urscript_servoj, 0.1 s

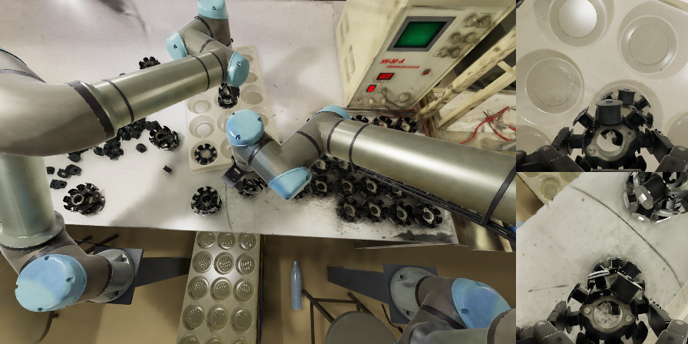R joints 136 -68 100 -122 -90 87, 313 40 86, 0 0 -100, 64 77 0, 85. L joints 55 -50 71 -111 -91 22, 677 157 85, -1 0 -100, 83 56 -1, 86. Camera 83 -1 745, 37 3 -93, 6 -100 -1
servoj([2.3762, -1.1862, 1.7459, -2.1297, -1.5782, 1.5120]) # right
rq_move(6) # right
servoj([0.9583, -0.8695, 1.2345, -1.9359, -1.5886, 0.3792]) # left
rq_move(6) # left

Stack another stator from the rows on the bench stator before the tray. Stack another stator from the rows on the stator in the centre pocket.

servoj([2.3925, -1.1241, 1.7070, -2.1508, -1.5764, 1.5273]) # right
rq_move(122) # right
servoj([0.9944, -0.8399, 1.2276, -1.9582, -1.5879, 0.4158]) # left
rq_move(122) # left
